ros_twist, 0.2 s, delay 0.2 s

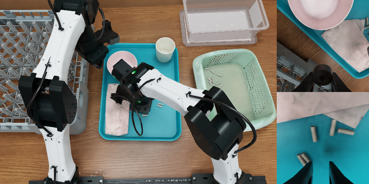R 278 6 43, 2 -6 -100, 97 -25 3, 19. L 392 157 158, -13 -11 -99, -70 -70 16, 21. Camera 9 19 868, 36 1 -93, -2 -100 -1

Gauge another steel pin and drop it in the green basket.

right_twist: {linear: {x: 0.002, y: -0.002, z: -0.031}, angular: {x: 0.01, y: -0.01, z: -0.01}}
right_gripper: {position: 0.018}
left_twist: {linear: {x: 0.000, y: 0.000, z: 0.000}, angular: {x: 0.00, y: 0.00, z: 0.00}}
left_gripper: {position: 0.000}
